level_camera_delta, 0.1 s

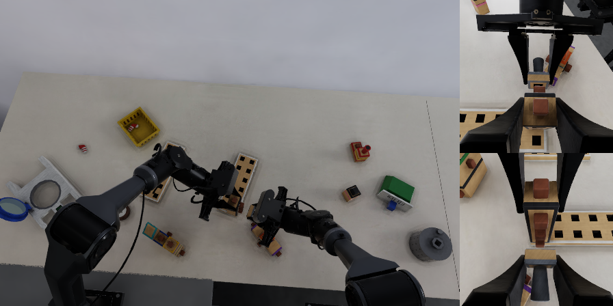R 73 901 197, -65 72 25, 37 0 93, 31. L 14 862 220, 67 70 -26, -36 0 -93, 31. Camera 966, 0 92 39, 100 0 0

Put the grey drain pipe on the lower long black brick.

R493498502500500500469 L500502499500500501469
